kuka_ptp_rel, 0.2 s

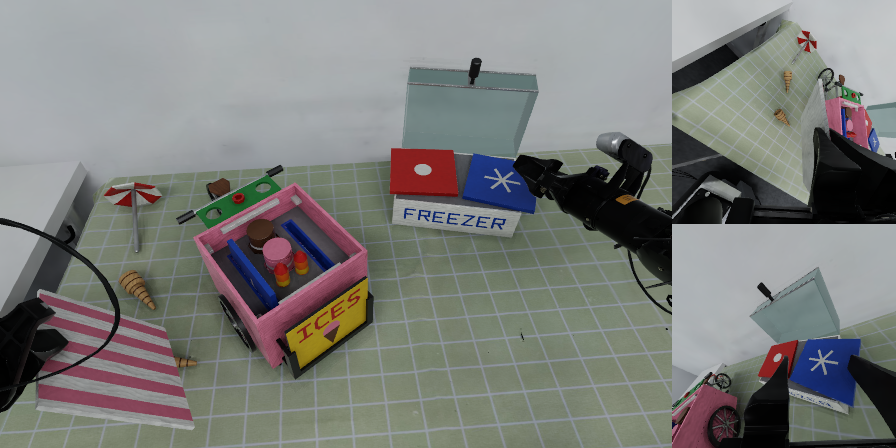R joints -11 116 -57 -45 -51 60, 515 -281 143, 89 41 -21, 22 -78 -59, 77. L joints 15 38 -34 -17 49 -29, 206 305 225, 69 -3 -72, 51 -68 53, 5. Camera 17 9 606, 66 3 -75, 0 -100 -5

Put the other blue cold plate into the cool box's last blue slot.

R: PTP_REL {A1 -0.98, A2 1.23, A3 -0.39, A4 0.17, A5 -1.01, A6 7.15}
R: GRIP(78.2)
L: GRIP(0.0)
